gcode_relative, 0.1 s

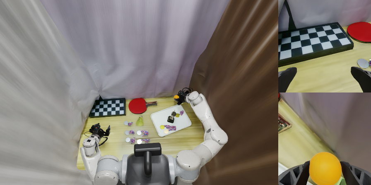R 591 -324 123, 55 35 -76, 72 -67 20, 43. L 357 301 151, 79 -23 -57, -28 -96 0, 82. Camera -107 40 1319, 54 -2 -84, -6 -100 -1

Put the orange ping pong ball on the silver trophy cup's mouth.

T1 G91 G1 X-15.8 Y5.9 Z19.1 A2.2 B-0.3 C-0.1 S36.3
T2 G91 G1 X0.0 Y0.0 Z0.0 A0.0 B0.0 C0.0 S82.4
